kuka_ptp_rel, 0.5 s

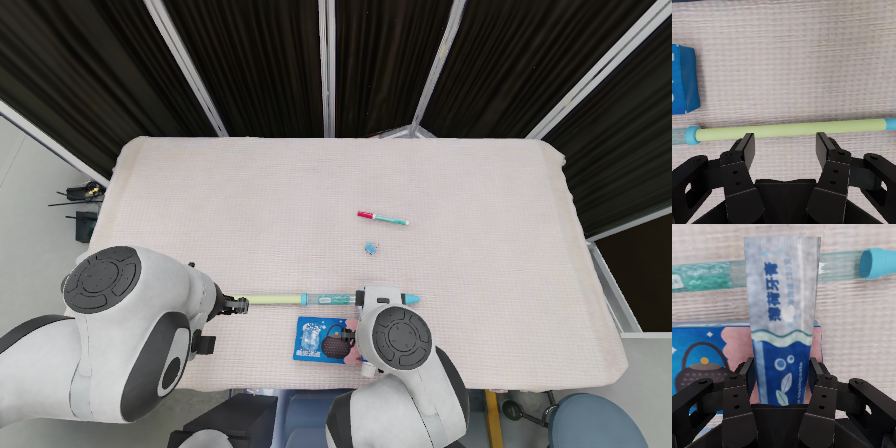R joints 18 -4 14 -168 4 163 -17, 285 -81 67, 0 -1 -100, 1 -100 1, 45. L joints 4 -25 -9 -170 -6 145 133, 317 231 145, 0 1 -100, -4 100 1, 55. Camera 281 -1 749, 37 3 -93, 8 -100 0

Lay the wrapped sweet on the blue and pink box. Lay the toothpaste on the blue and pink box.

R: PTP_REL {A1 -0.10, A2 0.22, A3 0.02, A4 0.18, A5 -0.01, A6 0.04, A7 0.04}
R: GRIP(61.3)
L: PTP_REL {A1 0.22, A2 0.05, A3 0.09, A4 0.00, A5 -0.31, A6 0.12, A7 0.57}
L: GRIP(55.1)
